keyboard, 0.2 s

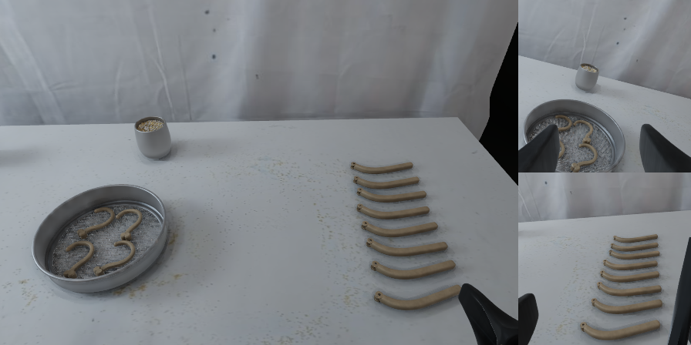R 248 306 182, -15 24 96, 99 8 14, 100. L -287 266 184, 12 13 99, 95 -30 -7, 53. Camera 485, 0 64 77, 100 1 0

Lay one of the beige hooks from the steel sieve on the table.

L> d6 r7 w21 k12 e3 j9 x26
